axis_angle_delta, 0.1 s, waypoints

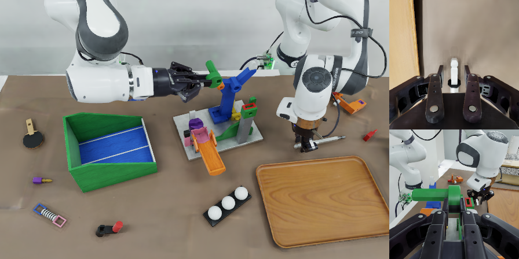R 443 13 295, -29 92 -26, 95 30 0, 18. L 478 353 21, -5 20 -98, -97 -24 0, 36. Camera 1030 -45 896, -58 3 -82, 2 100 2

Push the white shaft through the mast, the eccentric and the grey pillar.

right position: 0.0 0.0 0.0; rotation: -0.60 -0.75 -0.27 0.2; gripper: 0.0
left position: -0.1 -0.2 0.0; rotation: -0.97 -0.22 -0.13 0.3; gripper: 3.3
